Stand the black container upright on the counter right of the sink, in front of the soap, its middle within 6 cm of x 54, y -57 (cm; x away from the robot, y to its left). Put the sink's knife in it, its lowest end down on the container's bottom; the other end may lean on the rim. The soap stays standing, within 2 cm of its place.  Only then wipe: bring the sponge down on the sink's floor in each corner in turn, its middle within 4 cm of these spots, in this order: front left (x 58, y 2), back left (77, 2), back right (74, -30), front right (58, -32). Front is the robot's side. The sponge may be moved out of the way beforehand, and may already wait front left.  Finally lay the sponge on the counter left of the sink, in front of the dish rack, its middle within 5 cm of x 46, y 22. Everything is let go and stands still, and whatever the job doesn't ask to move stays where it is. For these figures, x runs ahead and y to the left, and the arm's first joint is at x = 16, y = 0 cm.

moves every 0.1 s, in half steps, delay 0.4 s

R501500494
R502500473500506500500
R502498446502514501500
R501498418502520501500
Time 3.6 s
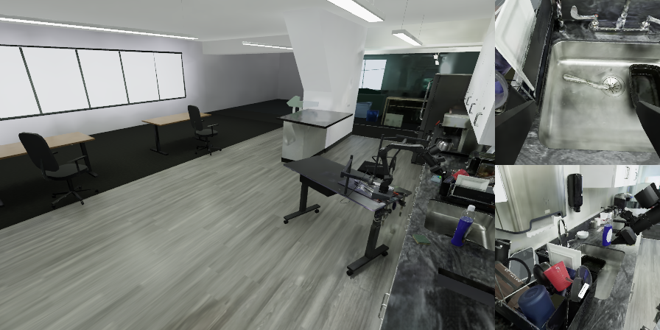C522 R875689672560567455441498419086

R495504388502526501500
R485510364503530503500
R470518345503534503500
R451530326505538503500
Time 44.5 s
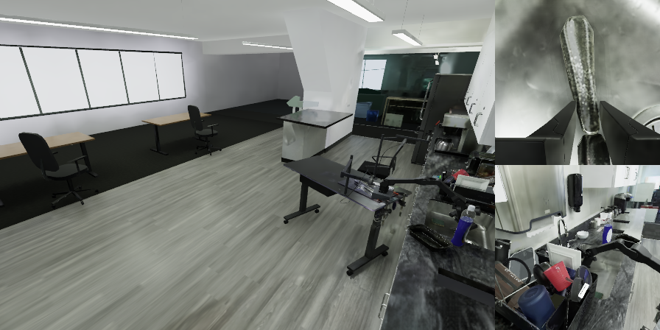C522 R911781631543590505506502400017

R504496499
R501494498
R502494500
hold
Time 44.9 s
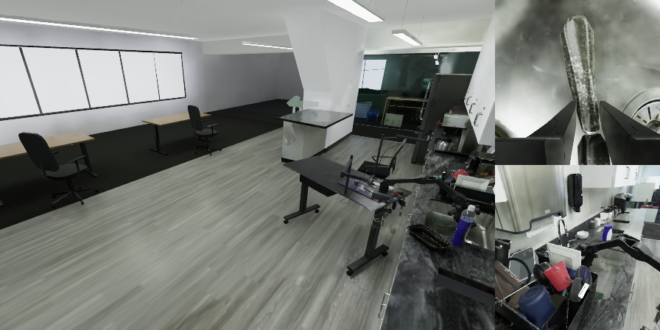C522 R908779631539592505507503400017

hold
hold
R488492484498504500490
R448472442491516506490
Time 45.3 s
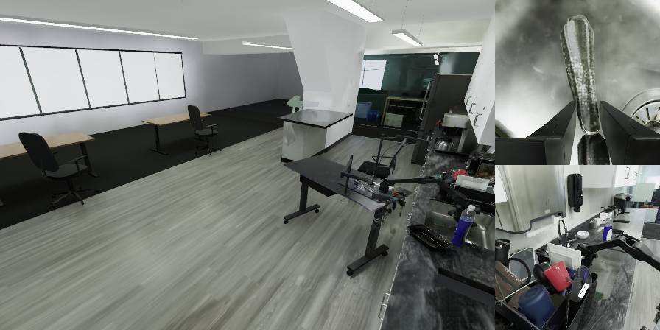C522 R908779631540592505507503400017

R386442389483534514490
R320412351476552522490
R264390343473562527490
R219374358472570531490
R320422425482544521490
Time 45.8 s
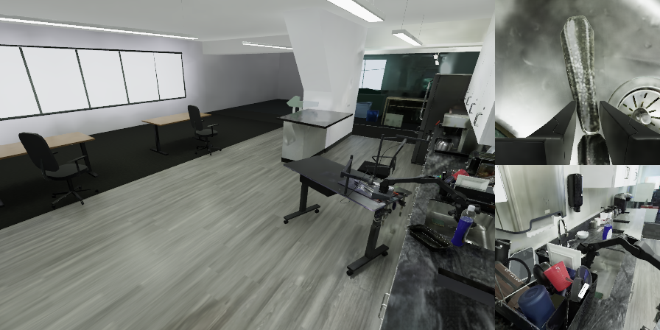C522 R902775624538593499500499400017

R310416450485546522490
R258396466484556528490
R309416473487544522490
R323422496487542522490
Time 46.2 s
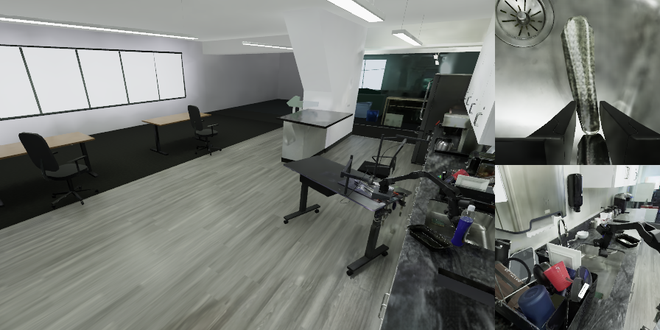C522 R856753595514595471462478410017

R322420521491542523490
R300412530489548525490
R376440525493530516490
R463480511497510505490
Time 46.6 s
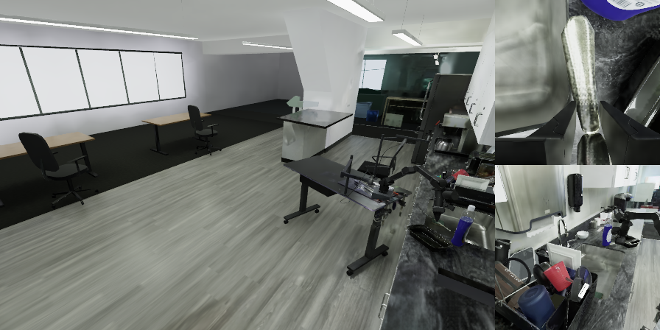C522 R818736589488592462442462428016

R494498501
hold
hold
hold
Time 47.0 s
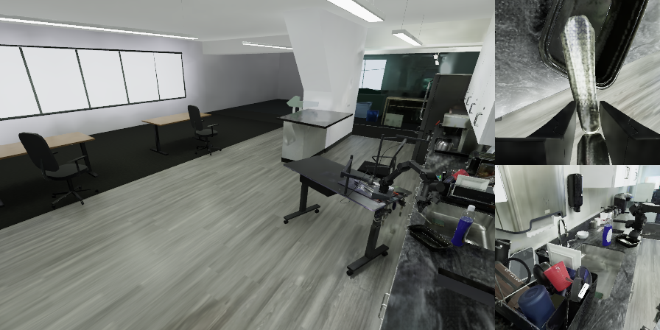C522 R788723594467587462432451446016

R498510484
R491536445491498498490
R486568405483494496490
R482590387480492494490
R480586398481494496490
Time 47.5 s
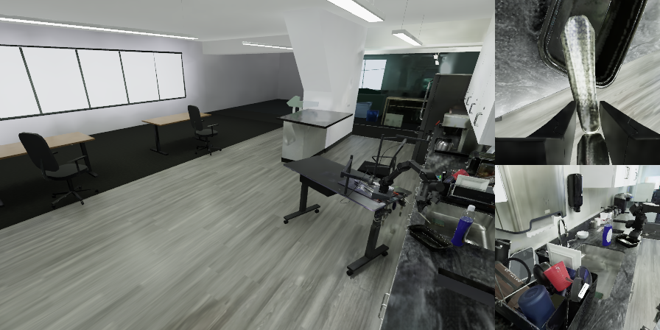C522 R788723593467586462432450446016

R487558433485496497490
R493524471494498499490
R500504492
R500498498
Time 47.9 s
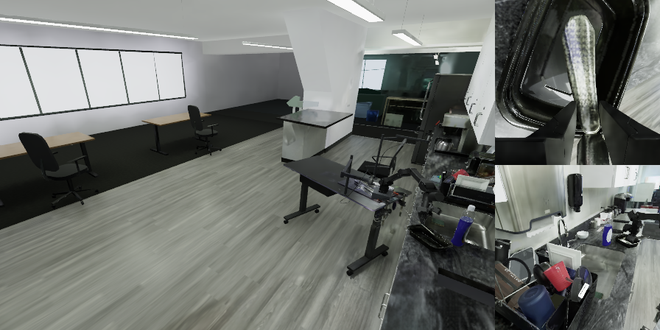C522 R785737576471583452432447449016

hold
hold
hold
hold
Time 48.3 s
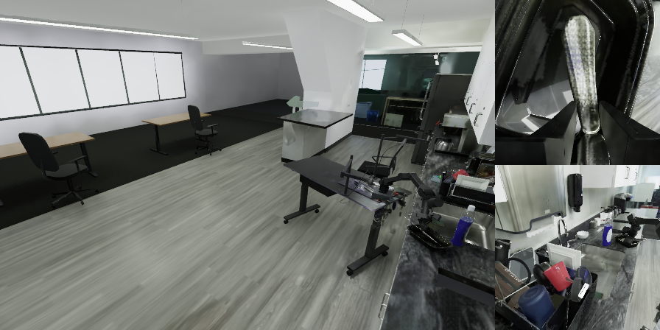C522 R784742570472581448432445451016

R500504500
R500506500
R502506500
R500506500
R500510500
R502510500
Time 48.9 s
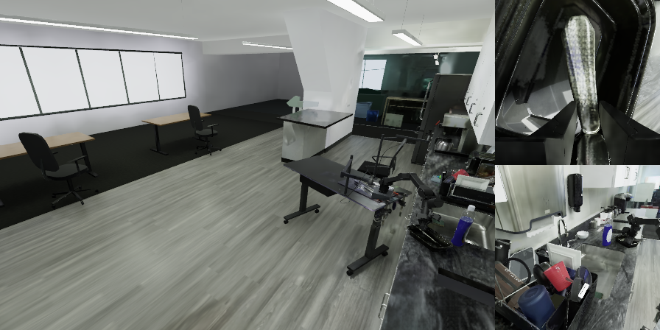C522 R784743570472581448432445451016

hold
hold
hold
hold
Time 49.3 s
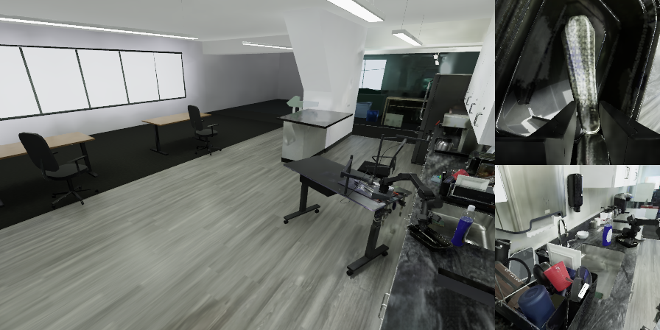C522 R784745570472581448432445451016

R500500500500500498515
R500500500500500498515
R500500500500498500514
hold
hold
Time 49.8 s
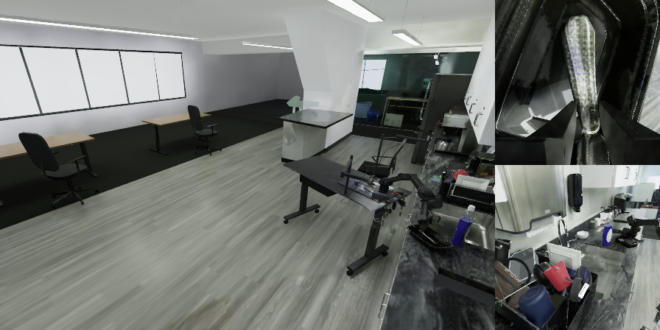C522 R784745570472581448432445451016

hold
hold
hold
R503480505500502498500
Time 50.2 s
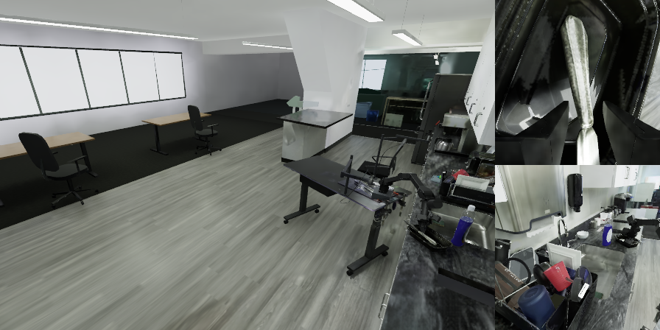C522 R784745570473581448433445450029

R506460509
R511440514487510497500
R521432518478518493500
R528442522475520491540
R533450525477518491540
R520474516488510494540
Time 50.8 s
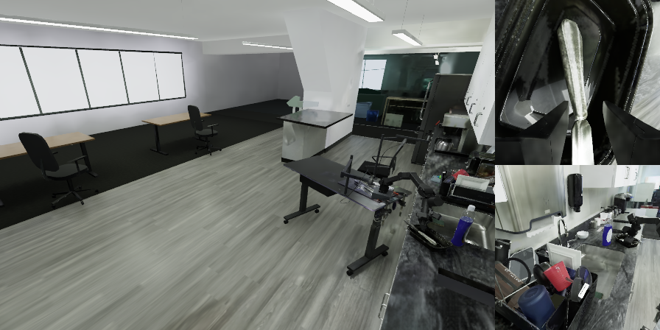C522 R785740571473581447431445452029

R505492505496504499522
R498500500500500500509
hold
hold
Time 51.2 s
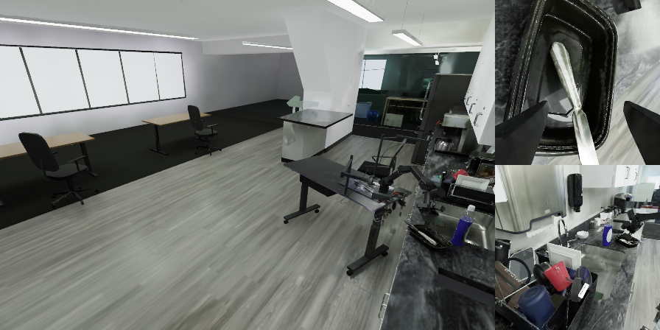C522 R790729575470573439424443469071

hold
hold
R515506501500500498500
R557526505503494493500
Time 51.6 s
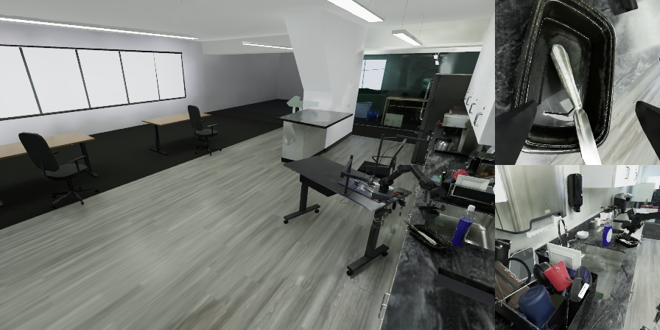C522 R790728575469573439423443471085

R619552516505484487500
R674578533510476479500
R711596560513472476500
R731608592518470473500
R738614630522468472500
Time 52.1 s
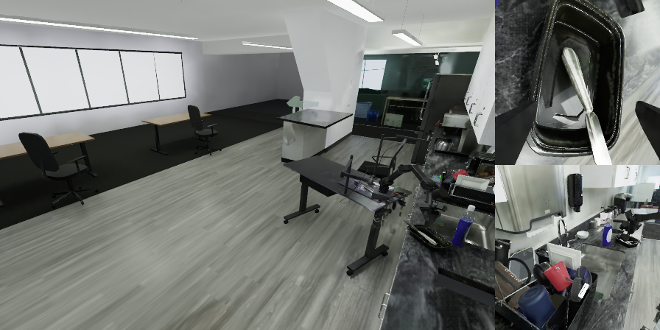C522 R797732576473574439423445468085

R725614665525468474500
R701612692528470479500
R665602708531472483500
R625590709530474487500
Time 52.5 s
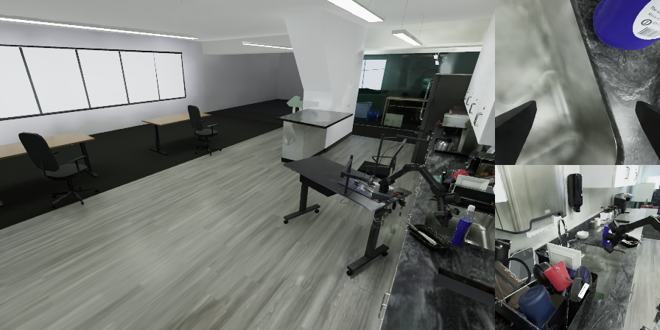C522 R839751591497583444423462449085

R589576697527478492500
R557560667523482495500
R531542626518486496500
R514522577512492497500
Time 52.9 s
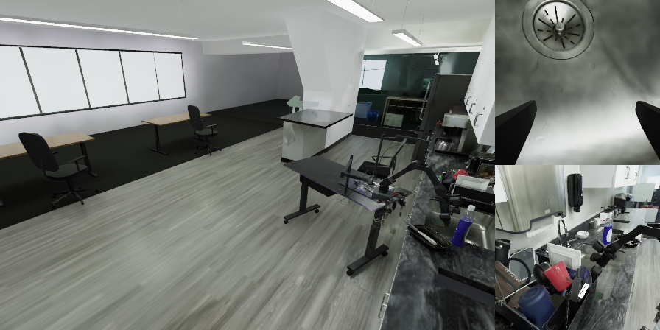C522 R877772629519591462432484429085

R503508532
R501500504
hold
hold
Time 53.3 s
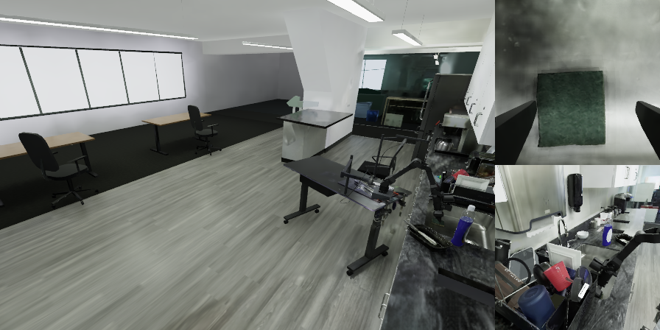C522 R888782659526594478440498420085

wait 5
R500504502
R500508500
R500510500
R500510502
R500508500
R500510500
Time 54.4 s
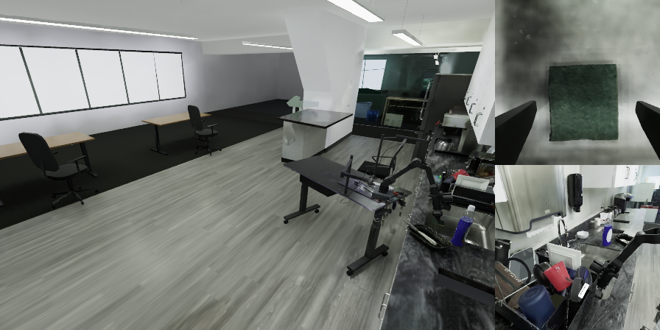C522 R888783661527594479440499420085

R500510500
R502508500
R500508500
R500510500
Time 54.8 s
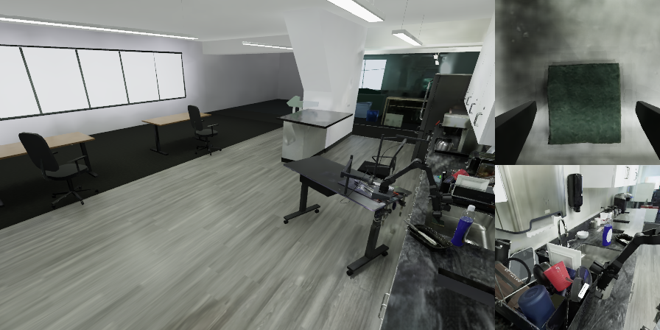C522 R888785661526594479440499420085

R498510500
R500506500
R500506502
R500508502
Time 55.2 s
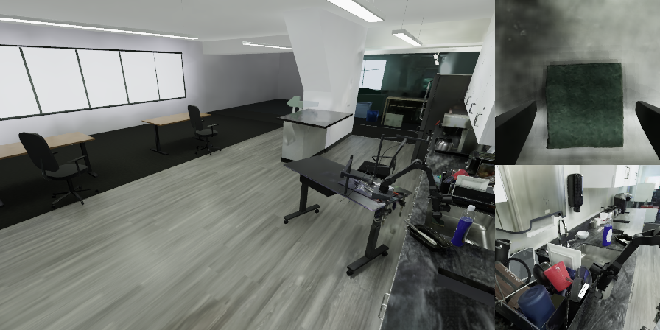C522 R888786661527594479440499420085

R500510500
R500506500
R500508500
R500508500
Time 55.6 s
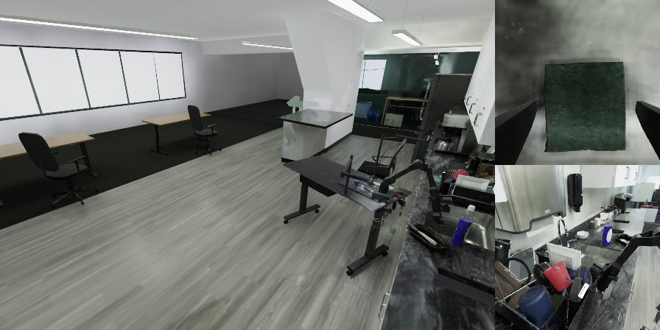C522 R888788661527594479440499420085

R500510502
R500504500
R500502500500500502476
R500500500500500502476
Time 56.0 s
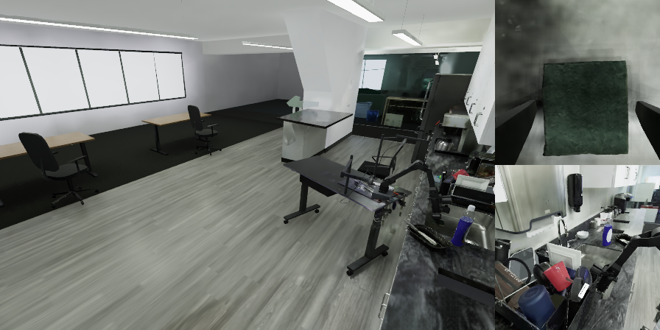C522 R888789661526594479440499420085

R500500502500500500487
hold
hold
hold
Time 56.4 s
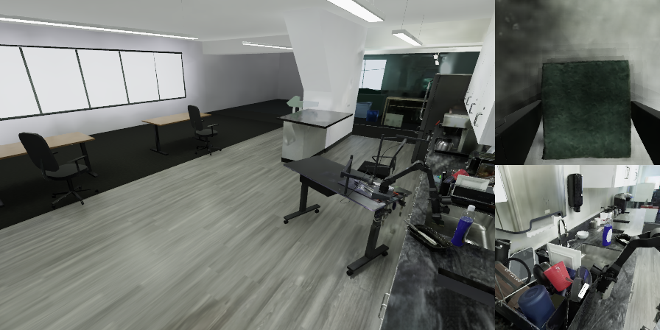C522 R888790661526594480440499420069

R498500499500500500506
hold
hold
hold
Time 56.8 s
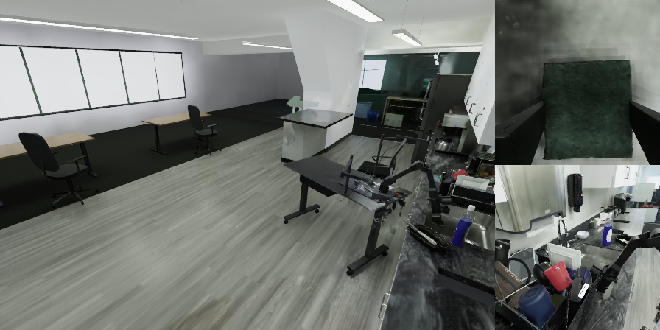C522 R888790661526594479440499420065

hold
R500500502
R499500504500500502500
R501504504
R500508502
R500508500
R500506500
R500500500
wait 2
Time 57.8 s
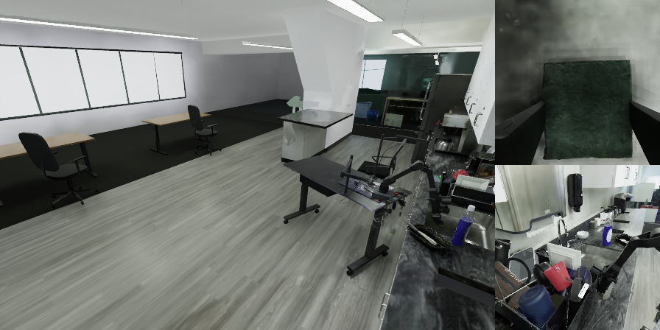C522 R888791662526594480441499420065

hold
hold
hold
R503490497
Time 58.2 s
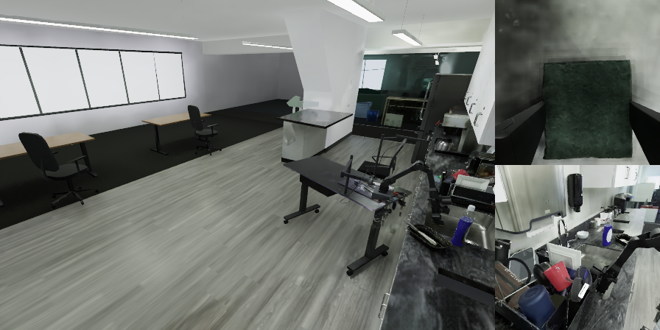C522 R888791662526594480441499420065

R507478496
R521468485
R532462472
R524474480
R507492494
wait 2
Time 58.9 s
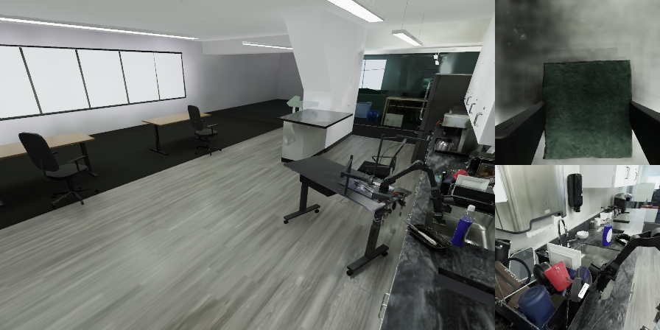C522 R891787660526595480441499420065

hold
R503500497
R514500489
R528500479
R540500470500498498500
R551500462
